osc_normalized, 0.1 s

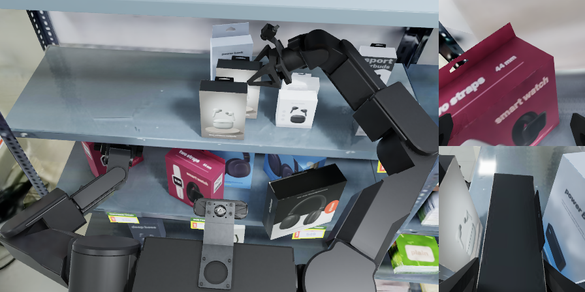R 503 -49 520, -1 85 -53, 100 1 0, 50. L 546 357 211, 87 28 -41, 16 -94 -31, 99. Camera -257 -20 1124, 65 4 -76, 7 -100 0

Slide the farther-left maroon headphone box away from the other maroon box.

[-0.003, -0.045, 0.081, -0.005, -0.003, -0.005, -0.04, 0.000, 0.000, 0.000, 0.000, 0.000, 0.000, -0.99]
